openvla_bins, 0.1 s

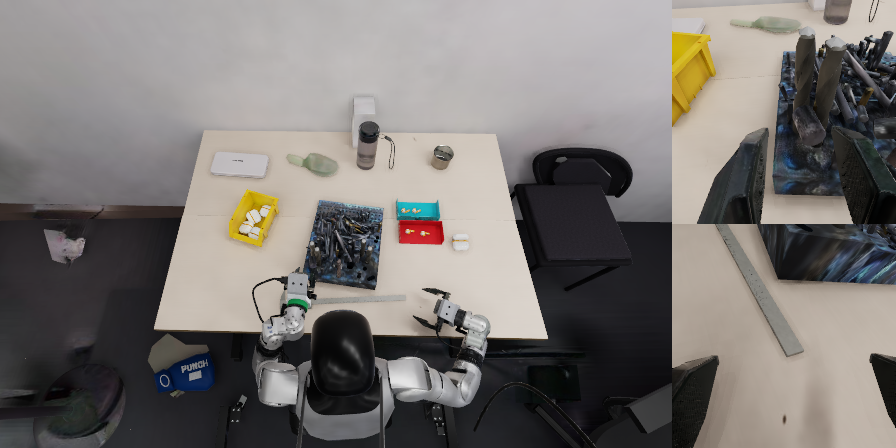R 254 239 1026, -82 -23 52, 39 -90 21, 82. L -86 133 969, 12 -70 70, 99 11 -6, 35. Camera 1076, -1 -45 -89

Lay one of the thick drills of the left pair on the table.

128 128 128 128 128 128 255 133 126 128 129 129 126 107
